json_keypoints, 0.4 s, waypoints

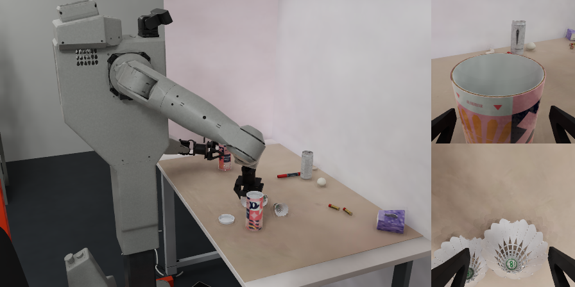R 480 -125 45, 11 15 -98, -79 61 0, 75. L 543 309 98, 85 -52 -5, -52 -86 0, 89. Camera -334 -1689 941, 36 87 -34, 92 -39 0
{"right": {"points": [466.5, -142.2, 162.5, 517.7, -153.6, 44.6, 442.3, -95.7, 44.5]}, "left": {"points": [440.9, 371.1, 104.5, 515.2, 262.4, 98.5, 571.6, 355.7, 98.2]}}

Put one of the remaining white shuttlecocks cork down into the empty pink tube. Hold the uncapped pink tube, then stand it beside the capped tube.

{"right": {"points": [463.1, -141.3, 148.9, 505.7, -146.6, 30.7, 445.8, -100.9, 31.1]}, "left": {"points": [449.2, 363.7, 100.2, 531.4, 267.6, 92.6, 572.9, 337.6, 92.0]}}
